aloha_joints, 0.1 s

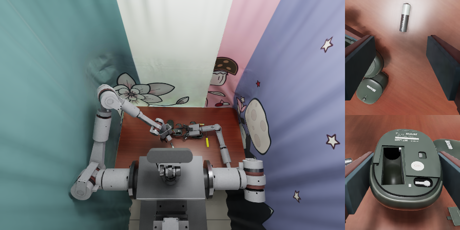R joints 110 -80 -102 -75 80 81 -85, 406 -36 46, 3 92 -38, 100 -2 3, 57. L joints -47 106 -151 119 60 30 39, 325 22 129, 1 -15 -99, -53 84 -13, 49. Camera -102 -19 1346, 46 1 -89, 0 -100 -1
[-0.813, 1.848, -2.630, 2.080, 1.041, 0.525, 0.679, 0.63, 1.920, -1.393, -1.785, -1.305, 1.405, 1.418, -1.491, 0.73]

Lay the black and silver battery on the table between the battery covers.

[-0.773, 1.819, -2.655, 2.077, 1.096, 0.570, 0.654, 0.64, 1.945, -1.388, -1.798, -1.277, 1.396, 1.440, -1.479, 0.21]
